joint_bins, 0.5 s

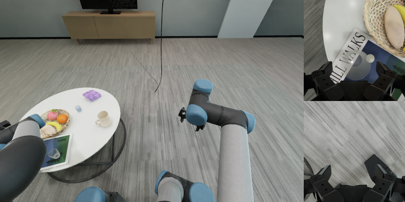R joints -204 -117 116 -88 -90 18, 323 -248 252, -1 -1 -100, -67 -74 1, 85. L joints -133 -82 109 -131 -91 1, 289 753 134, 17 17 -97, 71 -70 1, 85. Camera -90 -20 881, 70 -2 -72, -3 -100 0

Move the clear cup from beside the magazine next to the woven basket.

128 128 128 128 128 128 255 128 135 136 113 128 128 255
